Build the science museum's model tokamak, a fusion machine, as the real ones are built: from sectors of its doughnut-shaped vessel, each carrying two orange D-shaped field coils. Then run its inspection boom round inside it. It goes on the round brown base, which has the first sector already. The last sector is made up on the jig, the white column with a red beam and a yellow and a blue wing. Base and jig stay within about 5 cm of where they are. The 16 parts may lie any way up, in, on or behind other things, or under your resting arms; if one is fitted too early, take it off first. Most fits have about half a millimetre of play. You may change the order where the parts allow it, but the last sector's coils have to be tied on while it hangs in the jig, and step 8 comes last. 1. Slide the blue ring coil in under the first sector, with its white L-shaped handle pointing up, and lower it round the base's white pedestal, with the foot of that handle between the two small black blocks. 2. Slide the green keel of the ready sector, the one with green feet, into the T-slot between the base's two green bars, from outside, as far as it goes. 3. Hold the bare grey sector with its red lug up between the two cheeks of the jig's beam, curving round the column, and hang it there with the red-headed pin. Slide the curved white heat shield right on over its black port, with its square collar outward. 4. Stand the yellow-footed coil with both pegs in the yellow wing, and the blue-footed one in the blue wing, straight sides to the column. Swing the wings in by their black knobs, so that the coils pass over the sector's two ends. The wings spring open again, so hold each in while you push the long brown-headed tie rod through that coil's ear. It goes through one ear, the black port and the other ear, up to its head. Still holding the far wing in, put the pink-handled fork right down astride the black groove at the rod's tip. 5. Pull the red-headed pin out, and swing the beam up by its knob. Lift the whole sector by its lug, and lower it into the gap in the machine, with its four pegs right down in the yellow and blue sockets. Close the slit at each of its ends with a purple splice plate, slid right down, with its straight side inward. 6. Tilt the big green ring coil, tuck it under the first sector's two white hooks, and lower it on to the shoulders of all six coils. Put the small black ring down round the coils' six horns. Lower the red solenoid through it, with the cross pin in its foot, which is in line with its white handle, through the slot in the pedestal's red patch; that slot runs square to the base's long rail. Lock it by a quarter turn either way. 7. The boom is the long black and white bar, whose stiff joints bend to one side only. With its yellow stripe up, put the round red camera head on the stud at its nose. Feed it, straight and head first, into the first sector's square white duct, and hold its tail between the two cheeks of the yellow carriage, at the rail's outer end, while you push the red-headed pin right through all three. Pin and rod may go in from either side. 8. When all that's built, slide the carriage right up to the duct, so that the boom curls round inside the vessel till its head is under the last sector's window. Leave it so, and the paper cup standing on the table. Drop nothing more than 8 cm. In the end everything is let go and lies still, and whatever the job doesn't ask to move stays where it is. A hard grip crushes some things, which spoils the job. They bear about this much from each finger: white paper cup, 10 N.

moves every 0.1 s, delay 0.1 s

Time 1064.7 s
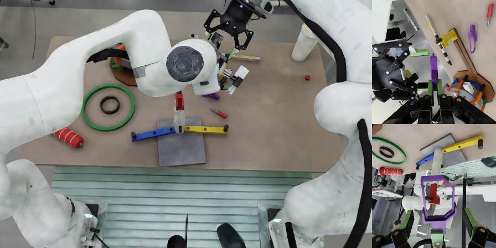C564 R527684400454568443585517451081e600634329 L524676394524571566453568444010e406623292

R522468526
R521471525
R510486515
R503496505
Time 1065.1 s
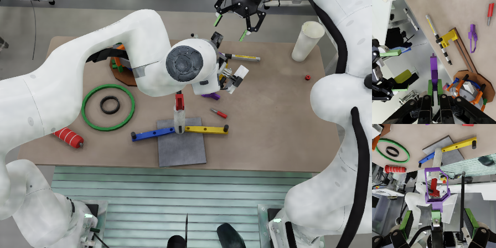C564 R535673409453568443585518451082e601640336 L524676394524571566453568444010e406623292

R497503499
R498501499
hold
hold
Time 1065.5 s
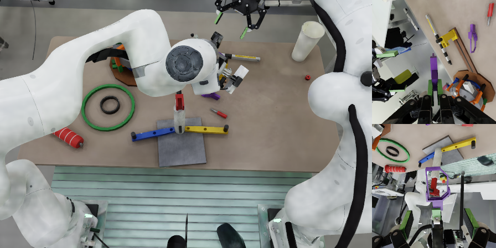C564 R535673409454568443585517451082e601640336 L524676394524571566453568444010e406623293

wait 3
R520503482505496498500 L481504521492492500490
R541506465509492496500 L462508541483484499490
R553506453512492494500 L454508554479481499490
R548506455512493496500 L461508550481483499490
R538510464509493497500 L462509546481483499490
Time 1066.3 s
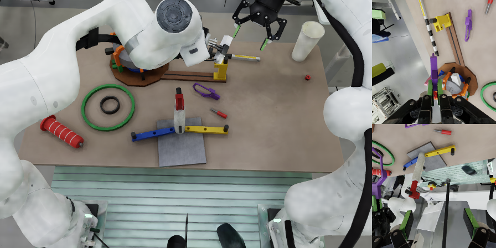C564 R551674396464578448591518462082e602629319 L508679410511584553469553421010e410624298

R533509470507494498500 L459508549481482499490
R521505481505496498500 L458509550481482499490
R514503487504498499500 L461511548481483499490
R506502495 L462513547481483498490
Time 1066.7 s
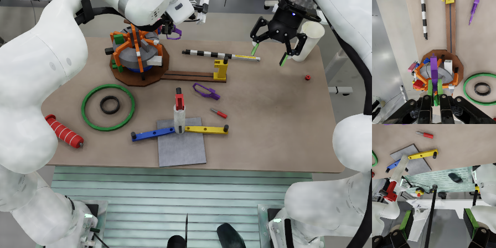C564 R563676385470583454594518471082e601623301 L489684430502595530494530405010e418628313

R503501499 L461515547481483498490
L470516539484486499490
L477517533487489499490
L487513520492493499490
